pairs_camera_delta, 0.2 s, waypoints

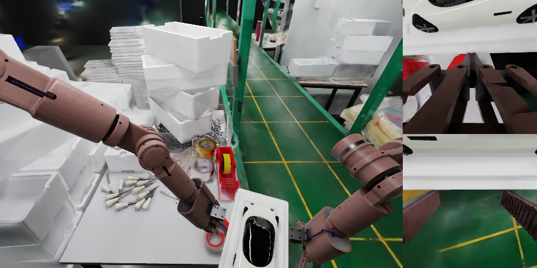R 233 324 498, -17 75 64, 34 -57 75, 81. L 58 266 539, 44 69 57, -33 72 -61, 0. Base. Camera 675, 0 -79 -61

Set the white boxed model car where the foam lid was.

R: grip=+1 | L: position x=+0 y=+0 z=+0 | base forward=-4 left=+9 turn_left=+0.0
